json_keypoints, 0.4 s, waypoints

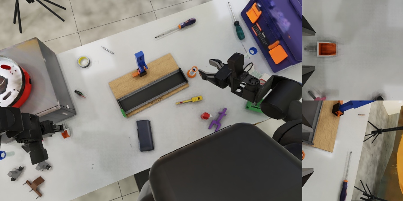R 336 -274 188, 78 31 -55, 37 -93 -1, 59. L 322 452 94, -6 0 -100, 2 100 0, 49. Camera 158 49 893, 18 -7 -98, -36 -93 0
{"right": {"points": [242.8, -311.1, 253.8, 321.7, -237.1, 188.6, 350.7, -310.7, 188.1]}, "left": {"points": [328.7, 451.6, 213.9, 322.1, 486.1, 94.1, 320.9, 417.1, 94.2]}}

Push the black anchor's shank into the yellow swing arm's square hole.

{"right": {"points": [243.0, -311.2, 254.2, 322.1, -237.1, 189.2, 351.2, -311.3, 188.9]}, "left": {"points": [321.3, 448.6, 135.4, 315.0, 483.6, 15.6, 313.3, 413.5, 15.7]}}
